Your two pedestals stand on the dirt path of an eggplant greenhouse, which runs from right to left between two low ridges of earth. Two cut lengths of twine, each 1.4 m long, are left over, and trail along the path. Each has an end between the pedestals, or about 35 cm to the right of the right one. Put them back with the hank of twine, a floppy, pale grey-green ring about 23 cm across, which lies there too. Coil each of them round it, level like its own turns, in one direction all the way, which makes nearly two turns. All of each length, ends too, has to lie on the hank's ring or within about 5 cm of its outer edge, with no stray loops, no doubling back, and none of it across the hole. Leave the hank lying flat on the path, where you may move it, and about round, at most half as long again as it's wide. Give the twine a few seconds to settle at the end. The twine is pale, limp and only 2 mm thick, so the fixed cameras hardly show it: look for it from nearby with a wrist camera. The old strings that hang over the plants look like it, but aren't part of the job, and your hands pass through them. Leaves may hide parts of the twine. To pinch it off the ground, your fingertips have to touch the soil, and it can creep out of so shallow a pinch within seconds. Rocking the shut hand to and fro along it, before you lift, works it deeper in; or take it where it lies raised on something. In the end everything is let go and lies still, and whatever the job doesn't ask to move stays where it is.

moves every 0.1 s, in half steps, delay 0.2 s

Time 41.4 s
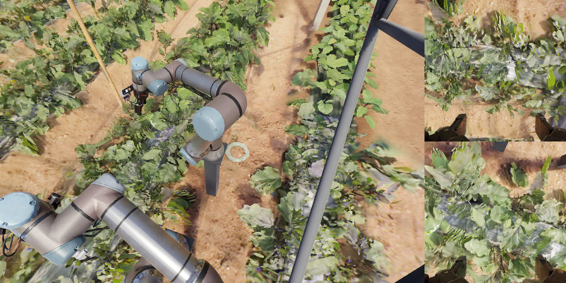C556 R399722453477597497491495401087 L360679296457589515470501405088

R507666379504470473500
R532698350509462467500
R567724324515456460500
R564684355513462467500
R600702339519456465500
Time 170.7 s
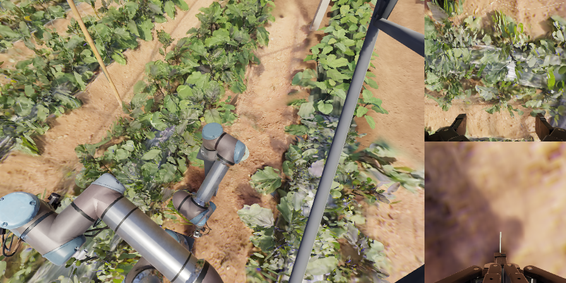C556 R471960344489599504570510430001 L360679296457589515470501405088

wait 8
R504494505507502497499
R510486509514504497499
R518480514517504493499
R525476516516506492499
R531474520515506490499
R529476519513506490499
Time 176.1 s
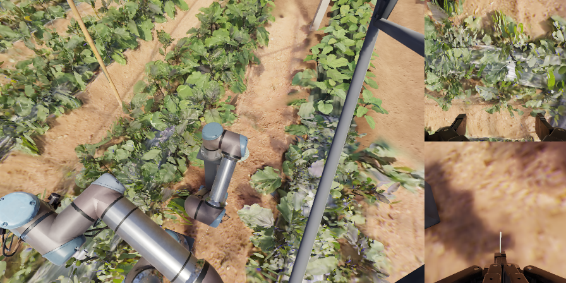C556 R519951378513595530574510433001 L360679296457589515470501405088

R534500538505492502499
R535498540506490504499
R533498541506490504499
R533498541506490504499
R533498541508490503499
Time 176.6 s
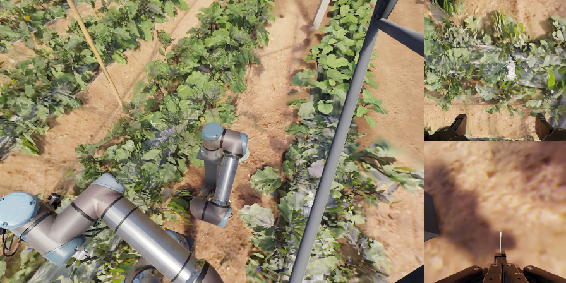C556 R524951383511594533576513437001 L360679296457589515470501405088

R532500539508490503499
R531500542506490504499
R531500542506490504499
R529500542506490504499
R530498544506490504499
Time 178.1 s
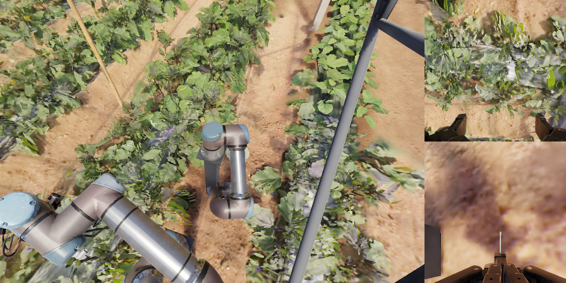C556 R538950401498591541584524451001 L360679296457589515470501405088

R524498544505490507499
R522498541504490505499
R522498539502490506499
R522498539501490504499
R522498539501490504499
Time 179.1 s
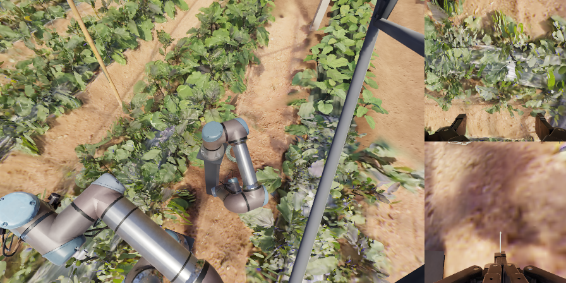C556 R544949415489589544587530462001 L360679296457589515470501405088

R519498542499492503499
R519498542498492501499
R519498542498492501499
R519496542498492501499
R517496545498492501499
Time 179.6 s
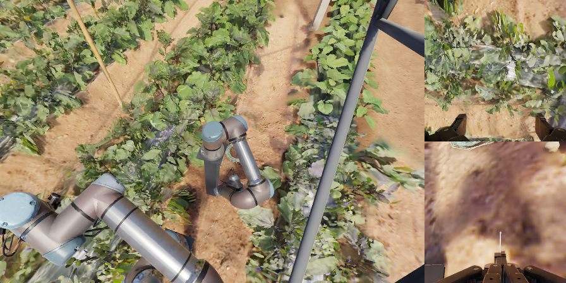C556 R547949421485589544588532465001 L360679296457589515470501405088

R517496545498494501499
R517496545498494501499
R517498543498494501499
R517498543497494499499
R517498543497494499499
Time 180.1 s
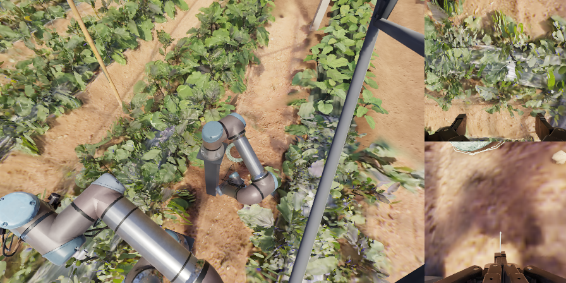C556 R549949428483589542589532469001 L360679296457589515470501405088

R517496543497494497499
R516496545499494496499
R516496545499496496499
R516496547499496496499
R514496548497496497499
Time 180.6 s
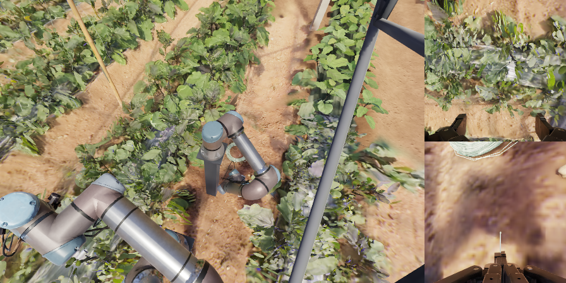C556 R551948435482590541591531471001 L360679296457589515470501405088

R514496546497496497499
R509498535
R509498533
R510498531499498496499
R510498531
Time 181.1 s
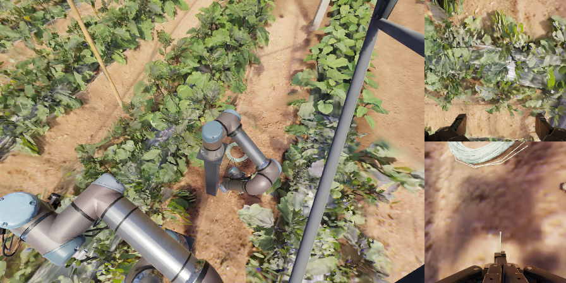C556 R553948442483590539592529473001 L360679296457589515470501405088

R510498531498498494499
R507498529
R506498528
R504498526499498496499
R503500525
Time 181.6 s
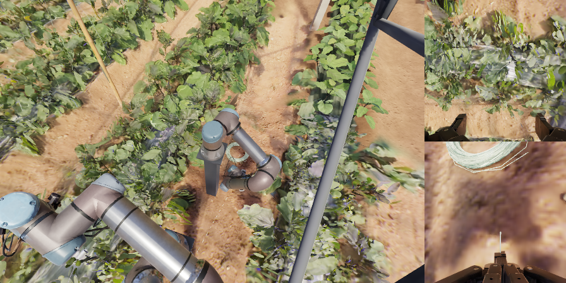C556 R555947446484591538592527473001 L360679296457589515470501405088

R502500523
R504500520
R503500518499498498499
R504500516
R505500513
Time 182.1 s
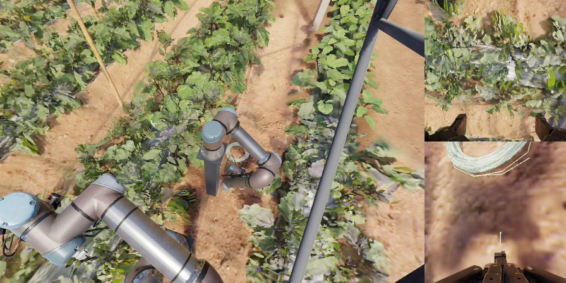C556 R555947449485591538593526474001 L360679296457589515470501405088

R504500511
R504500509
R505500509499500498499
R505500509
R505500507
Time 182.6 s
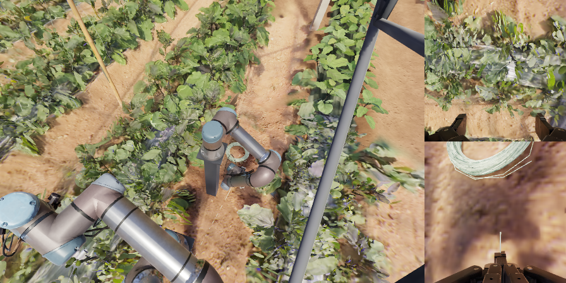C556 R556947452485592537593526474001 L360679296457589515470501405088

R505500507499498496499
R505500507
R505500507
R504500509
R502500510
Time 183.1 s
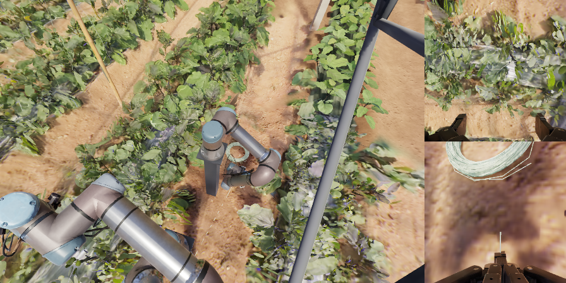C556 R556947453486592537594524475001 L360679296457589515470501405088

R502500510
R503502507
R502502506
R503502503
hold
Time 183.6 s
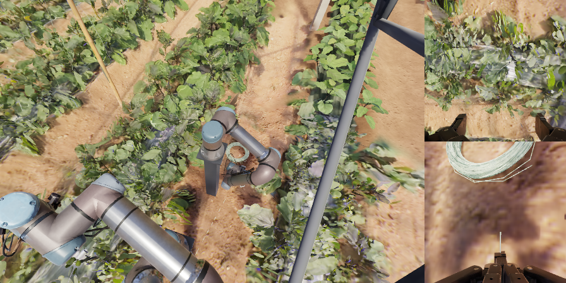C556 R556947454486592537594524475001 L360679296457589515470501405088

hold
hold
hold
hold
hold
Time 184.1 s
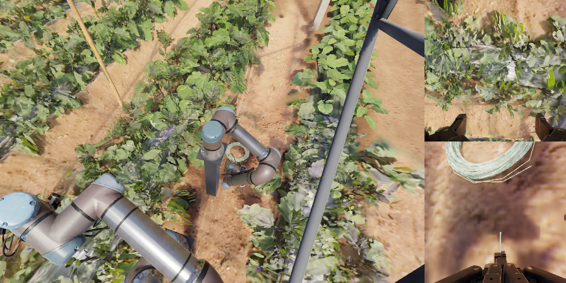C556 R557947454486592537594524475001 L360679296457589515470501405088

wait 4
R501500502
R507502506496496500499
R514504514491490499499
R525508527485484499499
R541508540480476497499
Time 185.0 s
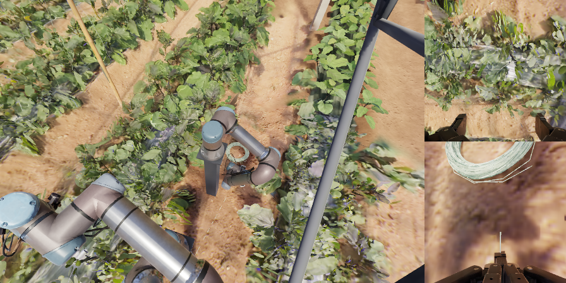C556 R557947455486592536594524475001 L360679296457589515470501405088

R553508559474472495499
R561506586474468493499
R565500612472466487499
R564494643473464485499
R557486669473464480499
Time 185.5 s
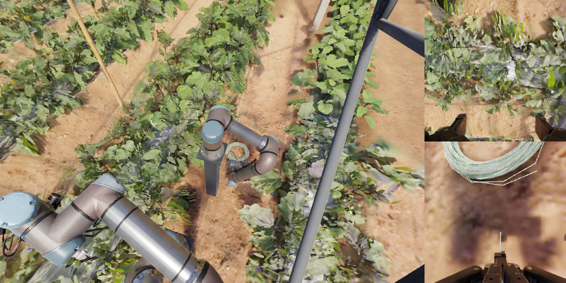C556 R562949461484596524597520485001 L360679296457589515470501405088

R544480691476466477499
R527474702482468475499
R511470704486470475499
R495470691491474478499
R485472667495478481499
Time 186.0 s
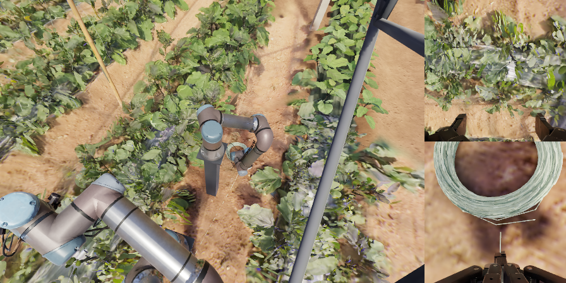C556 R569947486490599509600510501001 L360679296457589515470501405088

R485476626497484486499
R488484584498490490499
R494488552500494494499
R500492528
R501494514
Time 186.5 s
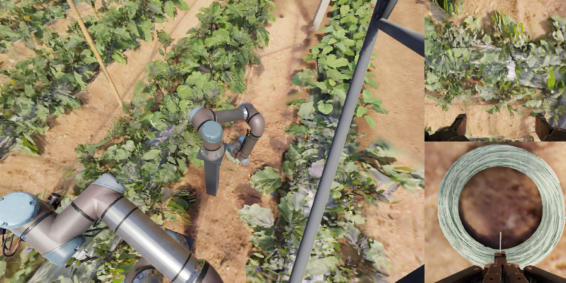C556 R567944508498600505599501511001 L360679296457589515470501405088

R504496509
R504496505
R506498504
R505498502
hold
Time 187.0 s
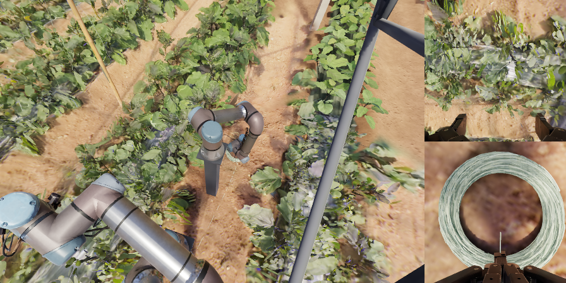C556 R567943510499600505599500512001 L360679296457589515470501405088

hold
hold
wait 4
R498510501489500500499
R497520503478500498499
R498528505466500496499
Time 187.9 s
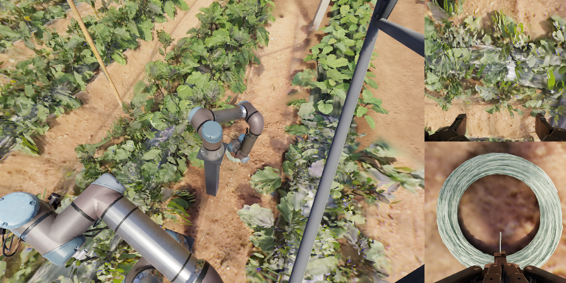C556 R568943511500600505599500512001 L360679296457589515470501405088

R496532506459500494499
R496534506457500495499
R495536504457500495499
R494530500464500497499
R494528500466500496499
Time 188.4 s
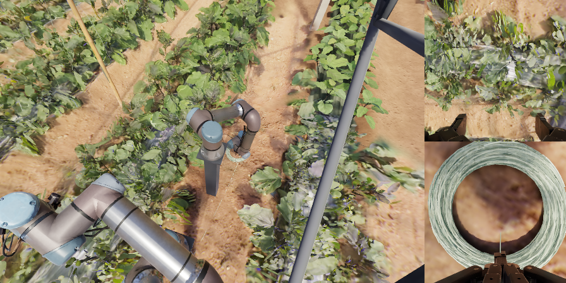C556 R568947511502599489599500512001 L360679296457589515470501405088

R493526498469500497499
R495526498469500497499
R495520498476500499499
R495520498478500498499
R494518496480500497499
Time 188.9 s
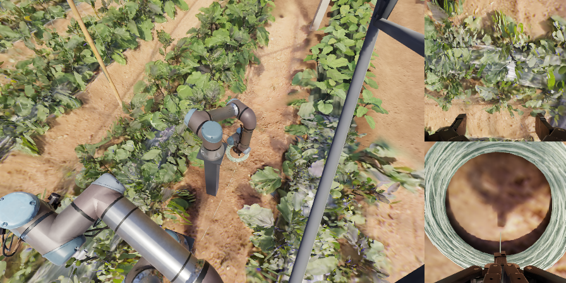C556 R568951512503596471599500512001 L360679296457589515470501405088

R494518496480500497499
R494518496480500497499
R494518496482500498499
R494516496487500499499
R494516496491500499499
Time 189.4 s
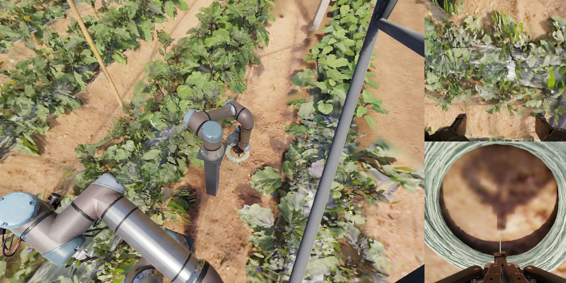C556 R568953512505592461599500512001 L360679296457589515470501405088

R494514496
R494514496
R494512496
R494512496
R495512498
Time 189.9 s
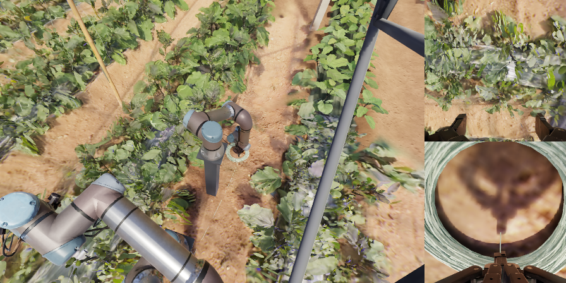C556 R568955512505590457599500511001 L360679296457589515470501405088

R495512498
R495512498
R494512496
R494510496
R494510496
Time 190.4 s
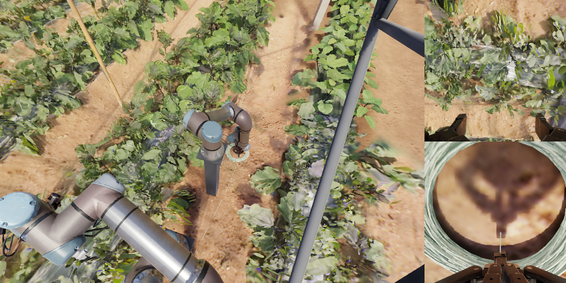C556 R568956512505590457599500511001 L360679296457589515470501405088

R494508496
R495510498
R495510498
R495508498
R494506496
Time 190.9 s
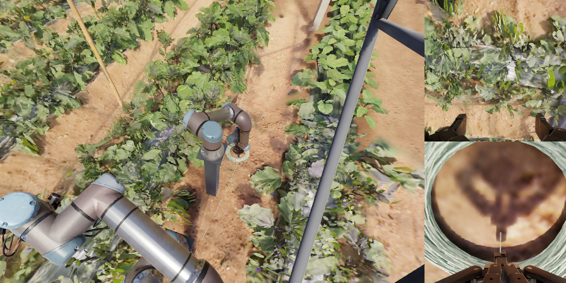C556 R568957512505590457599500511001 L360679296457589515470501405088

R494506496
R494504496500500500521
R494504496500500500521
R497504497500500500521
R497502499500500500521
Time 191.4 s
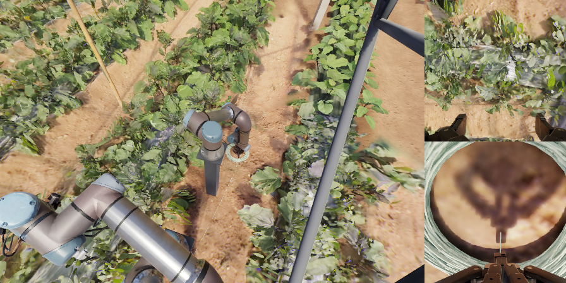C556 R568958512505590457599500511001 L360679296457589515470501405088

R497502499500500500513
hold
hold
hold
hold
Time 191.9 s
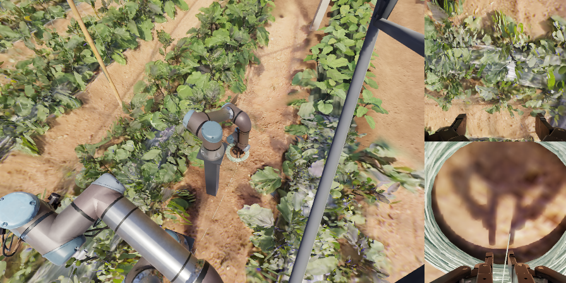C556 R567958511505590457599500511022 L360679296457589515470501405088

hold
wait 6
R502494499505498502500
R502488499511498502500
R502482499516496502500
R505478502520496503500
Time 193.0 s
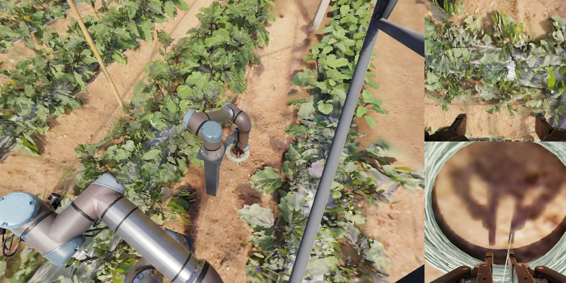C556 R567958511505590457599500512022 L360679296457589515470501405088

R510482503522496502500
R513484501523496504500
R513494501523494504500
R513502501523494504500
R511510502523494504500
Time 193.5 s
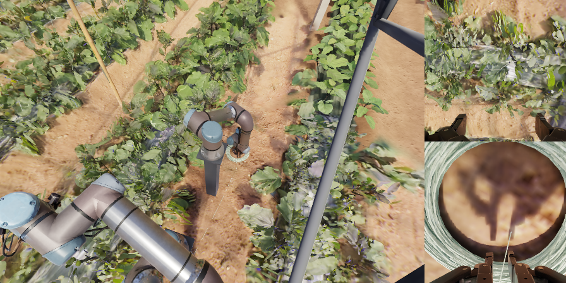C556 R568956511504594467599500514022 L360679296457589515470501405088

R509514501524494501500
R504520499518496502500
R498522494511498502500
R497524497507500502500
R497524497
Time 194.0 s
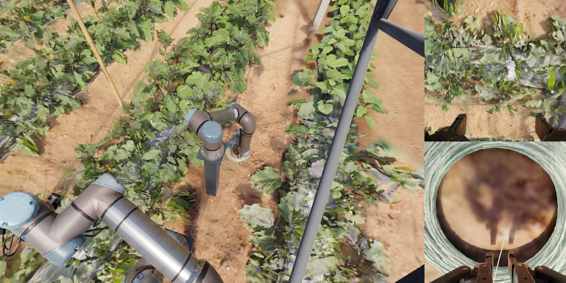C556 R570957512504598478599500517022 L360679296457589515470501405088

R499520498
R499516496
R499512496
R497510497
R497508497
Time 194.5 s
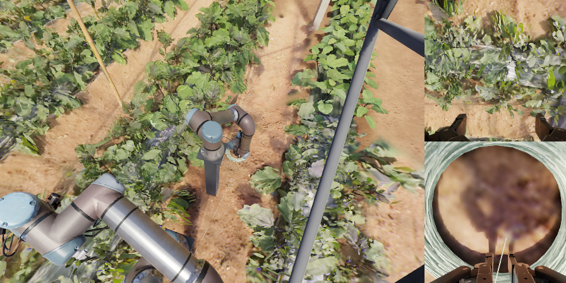C556 R570960512503598481599500516022 L360679296457589515470501405088

R497508497
R497508497
R497508497
R497508497
R497508497
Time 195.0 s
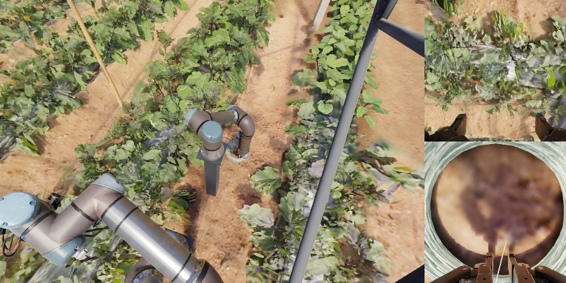C556 R570961512503598481599500516022 L360679296457589515470501405088

R497508497
R497506497
R497506497
R497506497
R497506497500500500478
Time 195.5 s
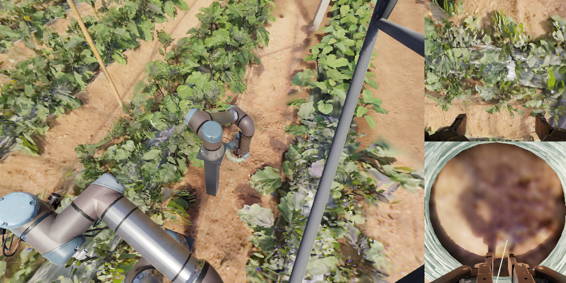C556 R570962512503598481599500516022 L360679296457589515470501405088

R497504499500500500478
R499504498500500500478
hold
R500502500500500500487
hold
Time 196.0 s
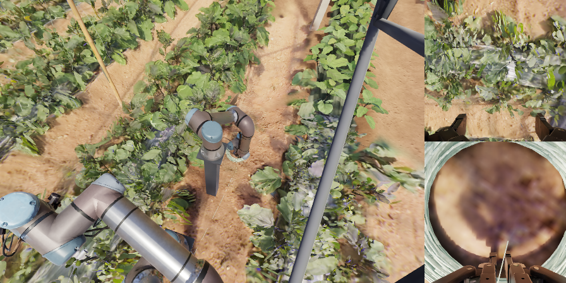C556 R569963511503598481599500516008 L360679296457589515470501405088

hold
hold
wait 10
R500486500
R499474503
R500462504
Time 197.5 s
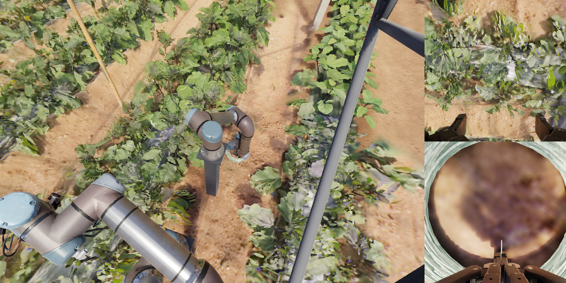C556 R569963511503598481599500516002 L360679296457589515470501405088

R504454509
R504458509
R504458509
R504456509
R504454509
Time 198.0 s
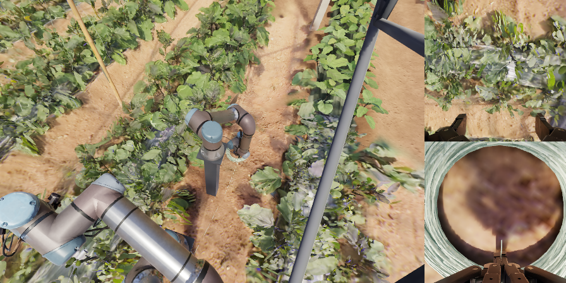C556 R569958511503598480599500516002 L360679296457589515470501405088

R504450509
R504456509
R503468507
R503478507
R502488506
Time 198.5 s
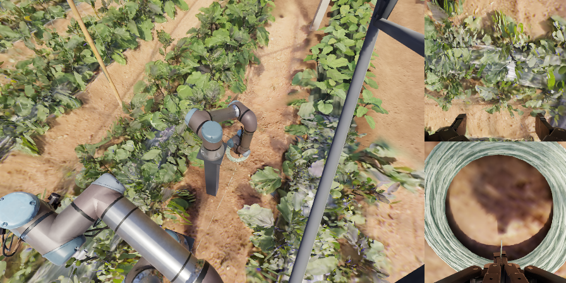C556 R569952512503598480599500516002 L360679296457589515470501405088

R504492505
R504496505
R504496505
R504498505
R503498503
